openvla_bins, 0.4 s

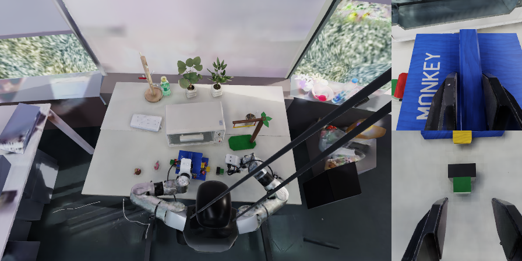R 171 195 1099, -56 31 77, 19 -85 49, 40. L -35 167 1100, 13 -48 87, 99 12 -8, 18. Camera 1137, -1 -47 -88

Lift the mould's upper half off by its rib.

128 128 128 128 128 128 123 85 118 114 159 136 108 0
